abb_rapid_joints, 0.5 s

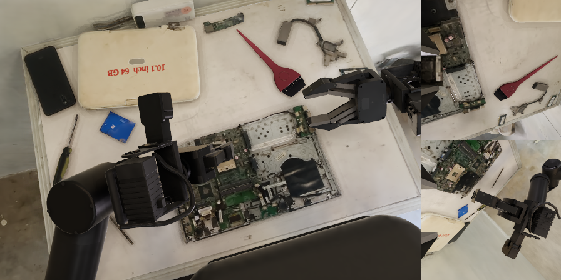R joints 116 -106 -78 -89 -13 -61 15, 341 -191 151, 11 97 -23, 72 8 69, 51. L joints -6 22 -21 -126 121 61 72, 315 -9 109, 28 -63 -73, -27 -78 57, 37. Camera 167 47 755, 26 -7 -96, -25 -97 0
T_ROB_R: MoveAbsJ [116.1,-106.2,-78.0,-88.8,-13.0,-61.4,14.5], vmax, fine, tool0;
T_ROB_R: g_MoveTo 51.4;
T_ROB_L: MoveAbsJ [-5.9,21.9,-21.3,-125.6,120.8,61.4,72.2], vmax, fine, tool0;
T_ROB_L: g_MoveTo 36.7;

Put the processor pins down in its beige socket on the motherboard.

T_ROB_R: MoveAbsJ [116.1,-106.1,-78.0,-88.8,-13.1,-61.3,14.6], vmax, fine, tool0;
T_ROB_R: g_MoveTo 52.3;
T_ROB_L: MoveAbsJ [-25.9,29.1,-49.3,-124.4,130.6,31.9,90.1], vmax, fine, tool0;
T_ROB_L: g_MoveTo 29.6;
